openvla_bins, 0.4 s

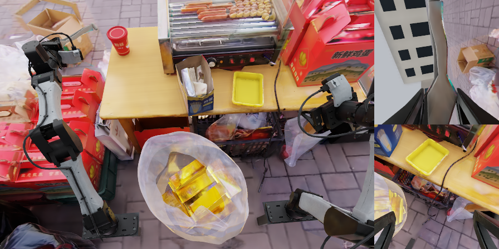R 400 -57 673, -24 -23 94, 87 -48 10, 97. L -525 -330 898, -12 -77 62, -6 63 77, 40. Camera 816, -2 -48 -88

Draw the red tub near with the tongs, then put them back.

128 128 127 128 128 127 254 124 122 134 131 125 126 0
